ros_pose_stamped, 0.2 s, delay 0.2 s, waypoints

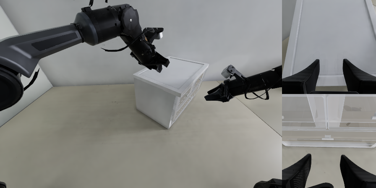R 360 -333 158, 45 57 -69, 74 -67 -7, 46. L 394 -82 288, 48 -45 -76, -69 -73 0, 39. Camera -13 -30 462, 79 3 -61, 0 -100 -4
right_pose: {position: {x: 0.3599, y: -0.3331, z: 0.1580}, orientation: {x: -0.844, y: -0.360, z: -0.347, w: 0.192}}
right_gripper: {position: 0.0458}
left_pose: {position: {x: 0.3944, y: -0.0819, z: 0.2877}, orientation: {x: 0.871, y: -0.346, z: 0.324, w: 0.127}}
left_gripper: {position: 0.0388}

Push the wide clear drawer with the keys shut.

finished: true
